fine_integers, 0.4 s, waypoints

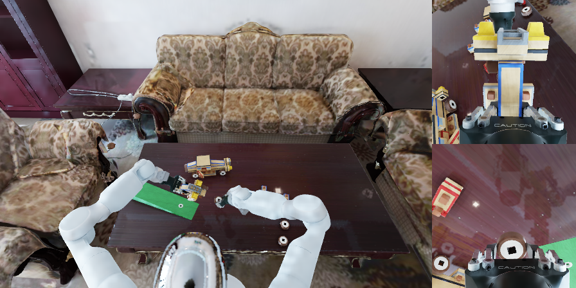R 608 -23 79, 41 42 -81, -72 69 -1, 52. L 591 135 220, 11 -65 -75, -89 27 -37, 31. Camera -81 -59 1262, 70 4 -71, 3 -100 -3
60798,-2339,7950,-10081,23365,3115,5157,59059,13520,21959,14648,-22700,9422,3128

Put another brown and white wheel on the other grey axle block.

52399,2249,13331,-4673,21200,5738,1091,58501,14138,22386,18971,-15983,9788,0
